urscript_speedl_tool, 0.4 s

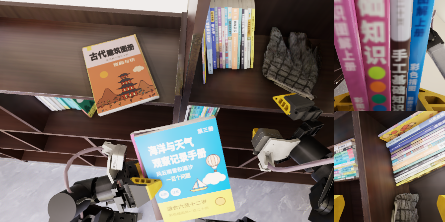R 230 437 191, -42 33 85, 18 -89 43, 94. L -22 486 65, 97 -19 17, -1 -72 -70, 37. Camera 904, 0 90 43, 100 0 0

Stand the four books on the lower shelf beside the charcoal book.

speedl(in_tool([-0.085, -0.007, -0.043, 0.14, -0.32, 0.32]), a=5) # right
rq_move(0) # right
speedl(in_tool([-0.096, -0.071, 0.088, 0.11, -0.24, 0.32]), a=5) # left
rq_move(255) # left
